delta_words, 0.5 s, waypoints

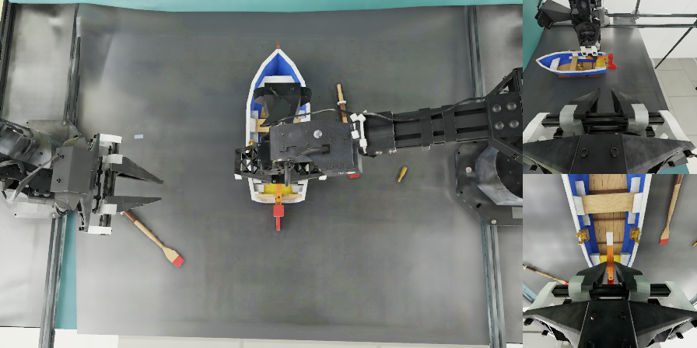R 10 724 130, -1 100 -1, 100 1 -2, 14. L -196 639 90, 85 53 -4, -5 0 -100, 22. Camera 816, -3 98 18, 100 3 0

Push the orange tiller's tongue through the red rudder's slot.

R left 1 up 3 near 3 tipaway 0 close 14 L right 0 tipaway 0 open 1
